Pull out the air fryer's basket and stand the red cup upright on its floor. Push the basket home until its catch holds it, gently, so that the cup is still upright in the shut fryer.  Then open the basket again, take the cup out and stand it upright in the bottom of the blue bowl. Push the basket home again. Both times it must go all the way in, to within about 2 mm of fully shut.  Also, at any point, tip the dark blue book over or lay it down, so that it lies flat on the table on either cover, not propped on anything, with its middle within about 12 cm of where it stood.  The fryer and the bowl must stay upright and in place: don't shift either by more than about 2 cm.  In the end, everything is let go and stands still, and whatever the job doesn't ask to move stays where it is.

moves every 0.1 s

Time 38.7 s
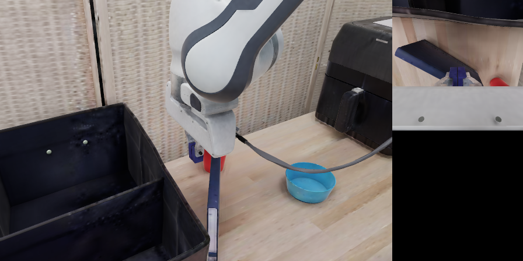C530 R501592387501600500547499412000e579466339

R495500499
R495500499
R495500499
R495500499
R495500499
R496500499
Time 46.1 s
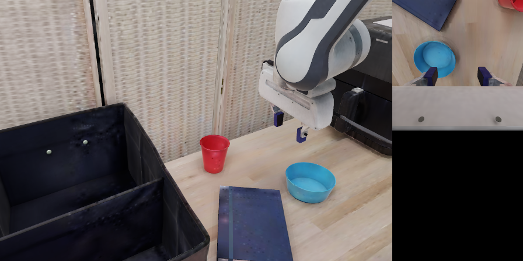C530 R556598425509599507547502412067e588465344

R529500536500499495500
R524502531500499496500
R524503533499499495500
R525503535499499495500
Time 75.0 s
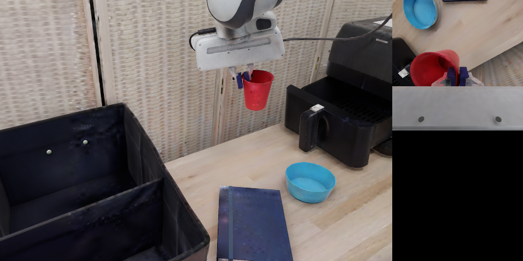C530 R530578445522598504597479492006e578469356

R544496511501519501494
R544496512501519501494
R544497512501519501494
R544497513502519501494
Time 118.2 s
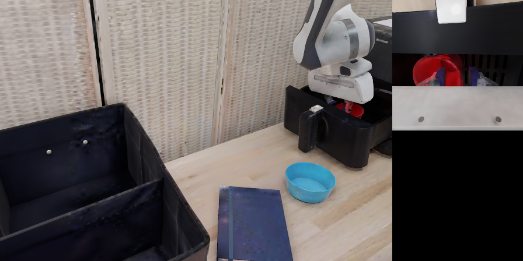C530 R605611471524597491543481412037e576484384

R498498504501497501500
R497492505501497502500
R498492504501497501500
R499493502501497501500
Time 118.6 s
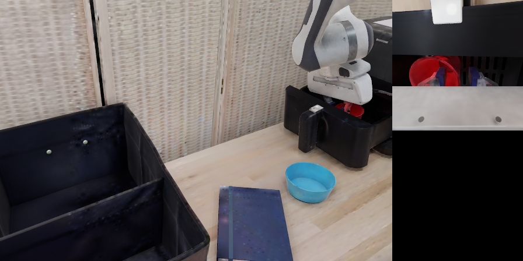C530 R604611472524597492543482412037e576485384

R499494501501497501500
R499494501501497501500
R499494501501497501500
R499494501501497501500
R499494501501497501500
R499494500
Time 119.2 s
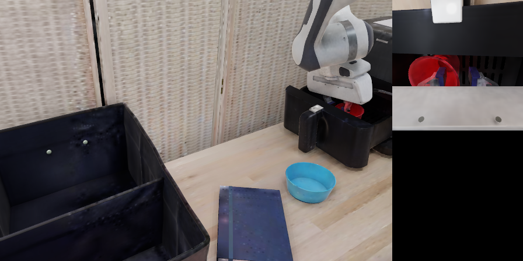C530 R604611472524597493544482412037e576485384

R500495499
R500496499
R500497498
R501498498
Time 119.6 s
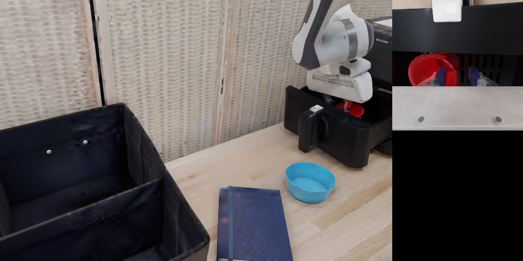C530 R604610473524597493545483413037e576485384

R501498497
R501498497
R501498497
R501498497
R501498497
R501498497
R501499497
R500499497
R499500497
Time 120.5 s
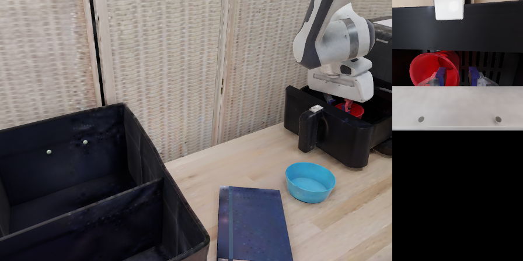C530 R604609473524597494546483413037e576484384

R499500498
R499501498
R499501498
R499501498499500500463
R499501498499500500463
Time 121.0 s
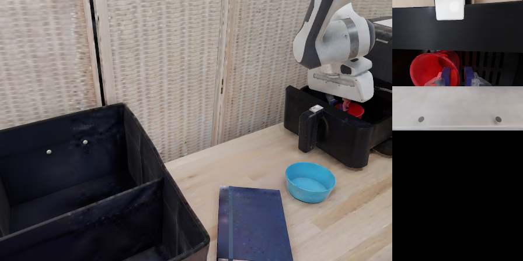C530 R604609472524597494546483413014e577484383

R499501498499500500478
R499501498499500500494
R499501498499500500494
R499501498499500500494
R497488497
R495475496
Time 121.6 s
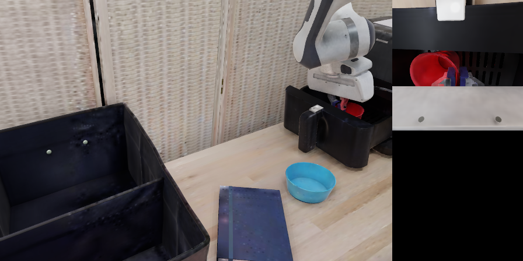C530 R604609472523597493546483413006e577483383

R493460495
R492449495
R492436493
R492427492
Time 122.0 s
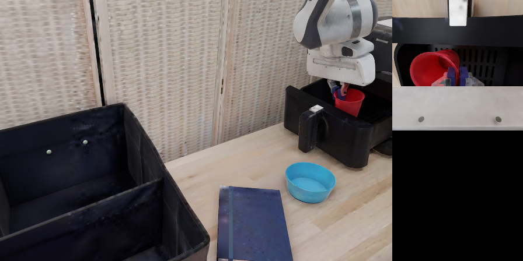C530 R602598472522597492547483413006e578479377

R484432479501501499494
R477440467500502500494
R473462459
R472481454500501500494
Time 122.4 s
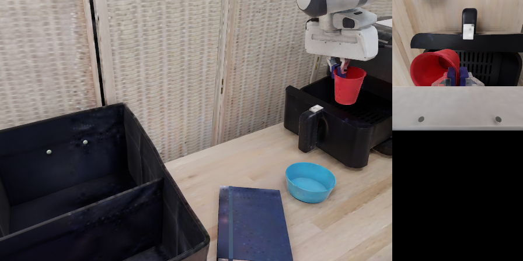C530 R594579463519598491547483413006e586470362

R474494454500501500494
R483499465
R483499467500501499494
R482498468501501499494
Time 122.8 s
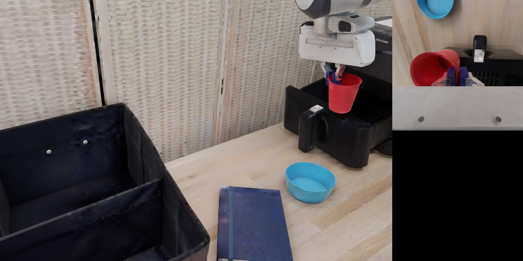C530 R587579452517598489548482414006e590467355

R479497465501501500494
R483496472
R483500471501501500494
R483506471
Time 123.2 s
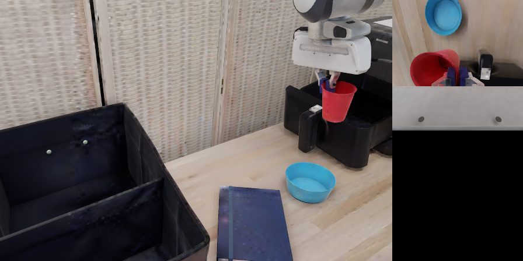C530 R579581441514598486548481414006e595466349

R481512468501502500494
R484510476
R485516479503502500494
R485521481503502500494
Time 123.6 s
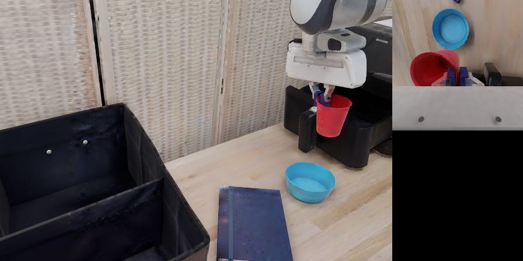C530 R574586432512598484549480415006e596465346

R484526481503502501494
R486523484502502501494
R486521487502502501494
R487519491502503501494
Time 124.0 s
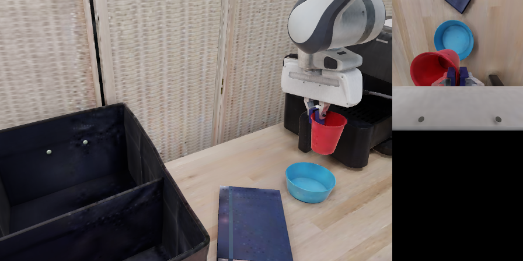C530 R570593425510598484550481415006e596465346

R488517494502503500494
R490517496502503500494
R491515498501503499494
R493514501501503499494
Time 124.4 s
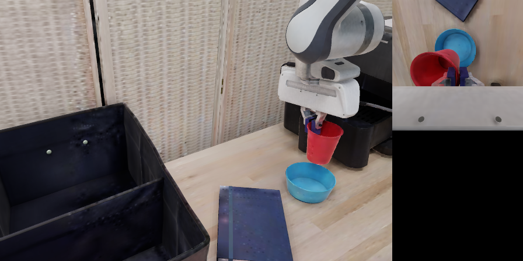C530 R568597422508598484550482415006e595465346

R493513502502502498494
R494512504502502498494
R494512503502502498494
R494512503502502499494
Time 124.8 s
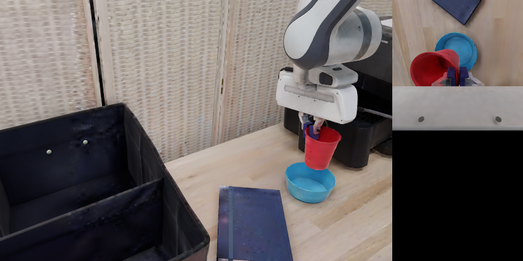C530 R567599420507598484550482415006e594465347

R495510504502502499494
R496508505502502498494
R497506507502502498494
R497504508502502498494
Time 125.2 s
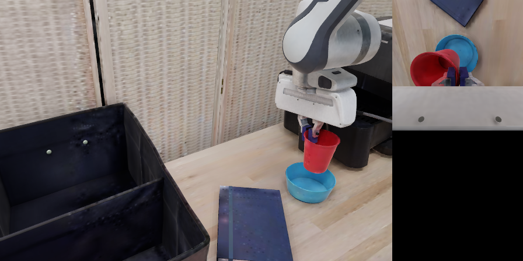C530 R566601419507598483550482415006e593465347

R497504508502502498494
R497504508502502498494
R497504508502502498494
R497504508502502498494
R498504508
R499503507
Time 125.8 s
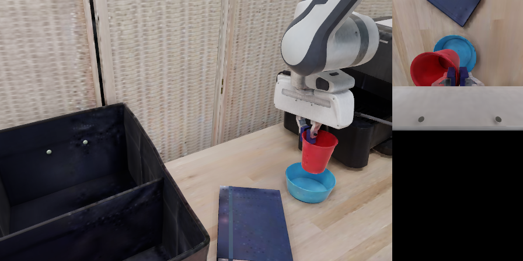C530 R565602420508599485549483414006e592466348

R500501506
R501500506
R500498506
R500498505
R500498505
R500498505
R500498505
R500498505
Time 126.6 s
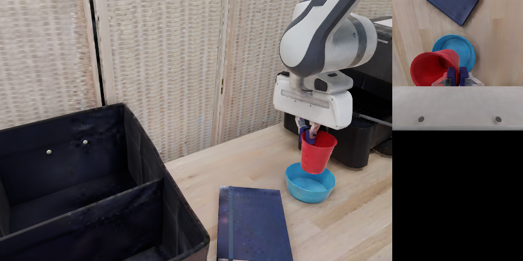C530 R565602420508599485548483414006e591466349

R501499504
R501499503
hold
hold
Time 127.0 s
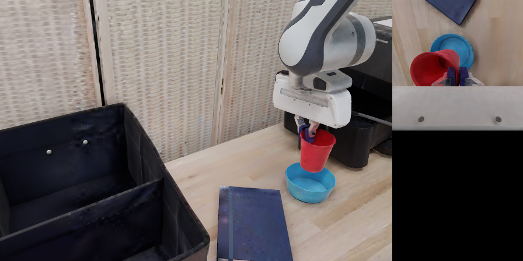C530 R565602421508599486548483414006e591466349

hold
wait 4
R501512498498500500494
R501523498496500499494
R501522498497499499494
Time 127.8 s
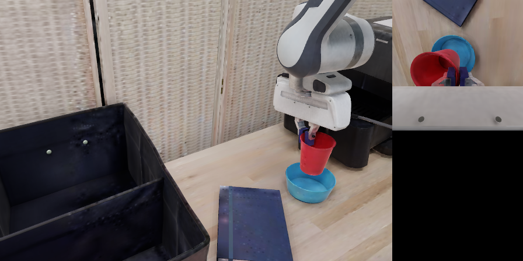C530 R565604420508598483546481413006e589466351

R502527501
R501527504
R500525504
R500520503
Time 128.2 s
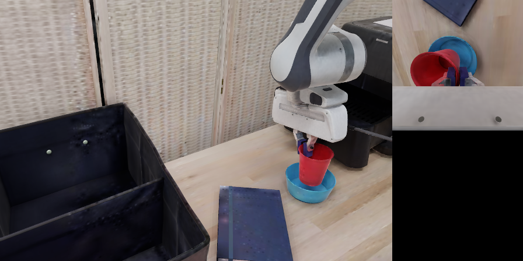C530 R565611420509598481546479414006e582469356

R500517503
R500513503
R501511504
R501508504
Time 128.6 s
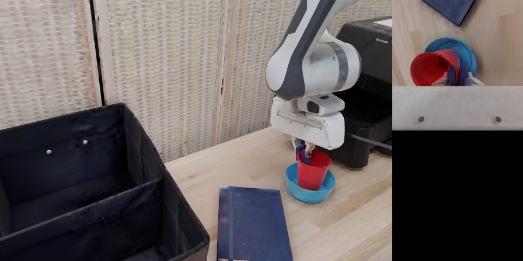C530 R565616420510598481546479414006e578470359

R501507504
R501508503
R501509503
R502508503
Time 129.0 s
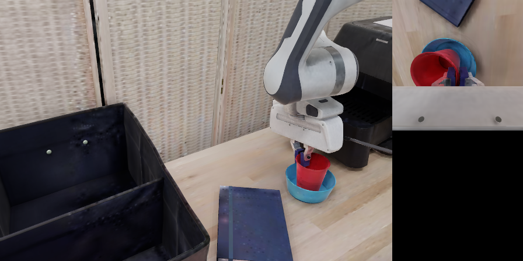C530 R565618420510598481546479414006e576471361

R502506503
R502503503
R502501503
R502500503502498501494
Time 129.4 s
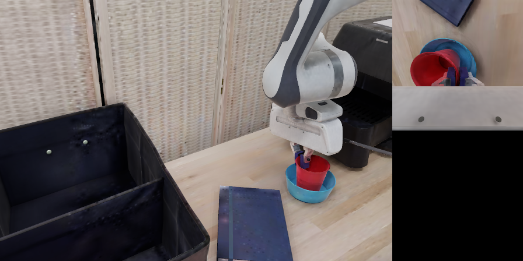C530 R565619420510598481546478414006e575472362

R502500503502498501494
R502500503502498501494
R502500503501498501494
R502500503501498501494
R502500503
R502500503501498501494
R502500502501498501494
R502500502
R501500502
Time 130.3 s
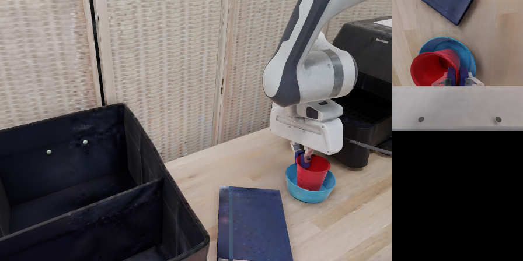C530 R565619420510598481547479414006e575472362

hold
hold
R501500501501499501540
R501500501501499501540
R501500500501499501530
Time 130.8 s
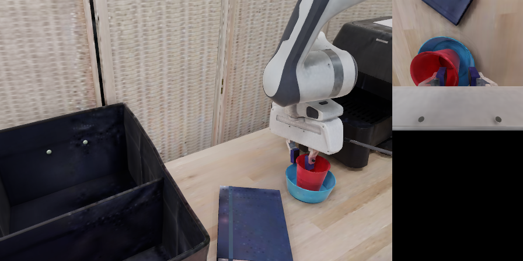C530 R565619421509598481547479414040e575472362

R501500500501499500510
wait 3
R500487501
R500474501
R499460502
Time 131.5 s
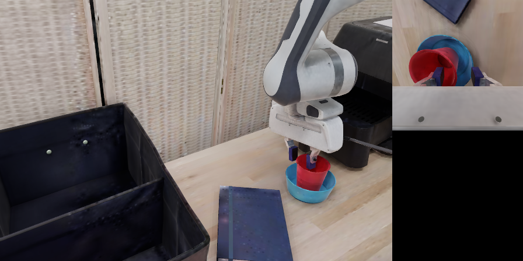C530 R565617422510598482549480415045e577471361

R499447501
R499436505505501498500
R501431508509500496500
R505444518512500494525
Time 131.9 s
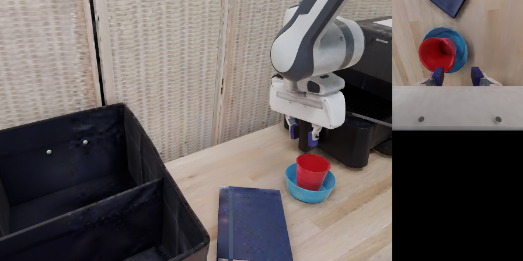C530 R565605426513598486549481415045e585468354

R509461526513500493525
R513476535513500492512
R513488527509500493500
R513495533509500492500
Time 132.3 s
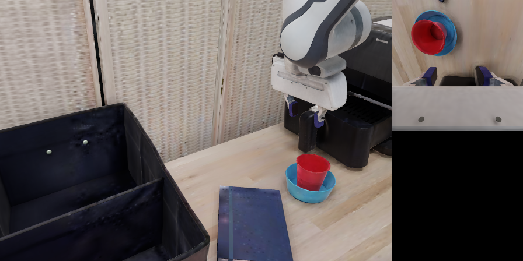C530 R567595434518598498549490414069e591466350

R514499539511500491500
R515501547513500490500
R513502539510500492500
R513506541510500491500
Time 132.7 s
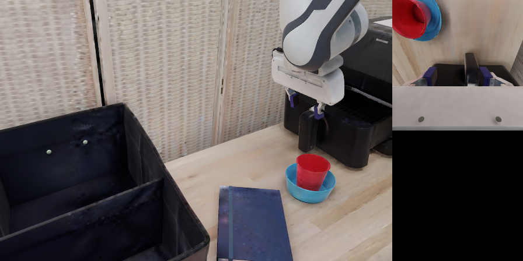C530 R571594445525596509550495413069e587467354

R515508543512500489500
R514508541512500489500
R513519530510500489500
R510527520508501489500
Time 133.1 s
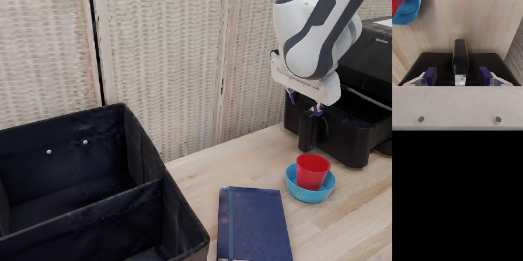C530 R574598455533592518550499414069e581470361

R509530513507501490500
R506523509506501492500
R504518508505500494500
R503513508504500495500
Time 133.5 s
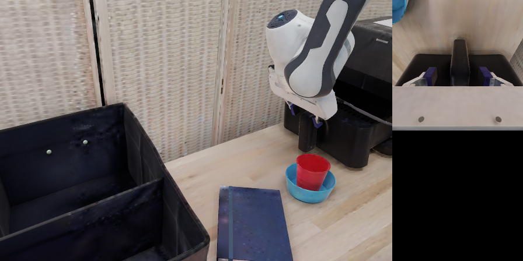C530 R576606456540589521550498413069e574474367

R503510507504500496500
R503507507504500497500e481508503
R503506506504500498500e480508502
R503506505503500498500
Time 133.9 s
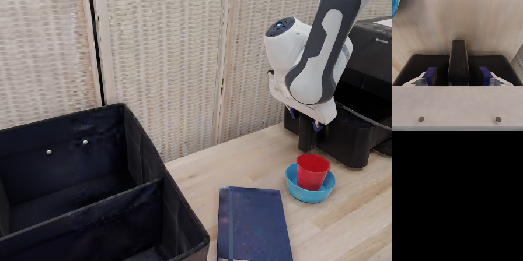C530 R577609457541588523551499414069e570477369

R501507503
R501508503
R502508504
R502505504e483508500
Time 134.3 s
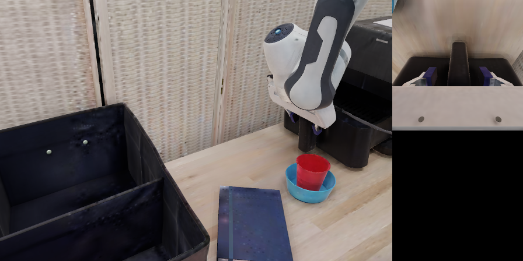C530 R577612457542588523551499414069e567478370

R502502504e485506498
R501499504
R499498502
R499497502
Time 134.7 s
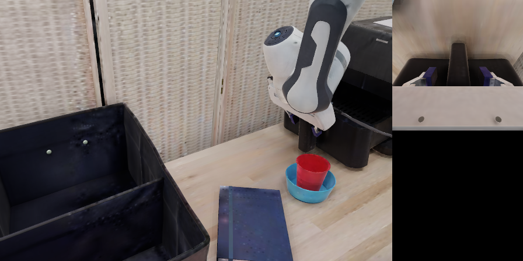C530 R577613458542588523550499413069e564480370

R500496503
R501496503
R501496503
R501496502
R501497502
R500497502
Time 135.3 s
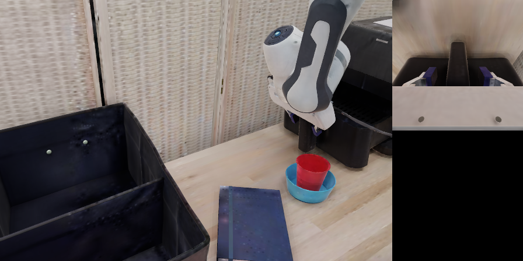C530 R577613458542588523550499413069e564480370

R500498501
R500498501
R500498501
R500498501
R500498501
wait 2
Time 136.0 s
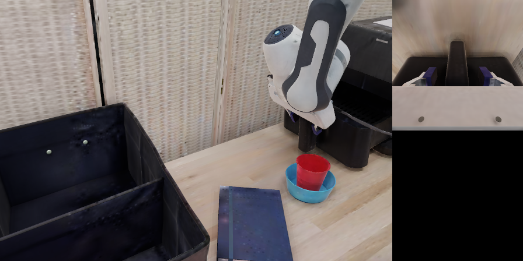C530 R577612458542587524550500413069e564480370

hold
hold
R501501500500500500460
R501501500500500500460
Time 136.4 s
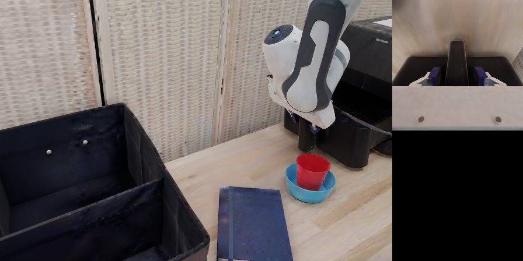C530 R577612458542587524550500413055e564480370

R500500500500500500460
R500500499500500500464
R500500500500500500467
R500500500500500500467
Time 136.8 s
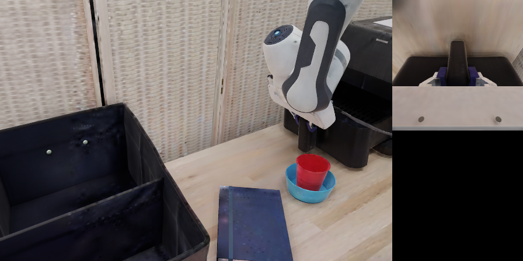C530 R578612458542587524550500413033e564480370

R500500500500500500467
R500489500498500504490
R501478500495499508490
R501468501493498511490
R502459500492497514490
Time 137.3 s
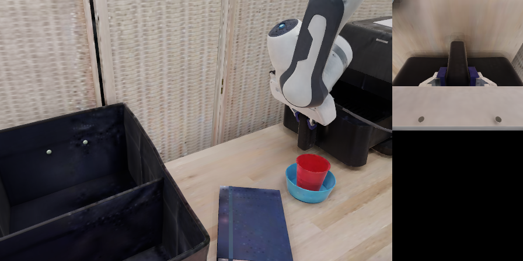C530 R578610459537590521549500413033e566478369

R505461500493496512490
R506466500495496509490
R508473502497497506490
R510478505499498503490
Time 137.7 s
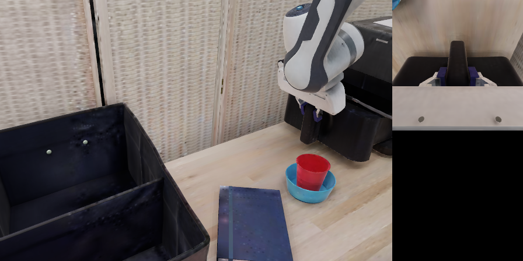C530 R580605460530594517551499414033e574475368

R513482508
R516484510
R520485513
R522486515
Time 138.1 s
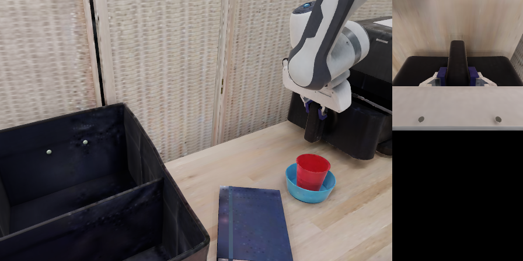C530 R584604461529594517552499415033e576475368

R523488516
R522490517
R520491518
R518493518
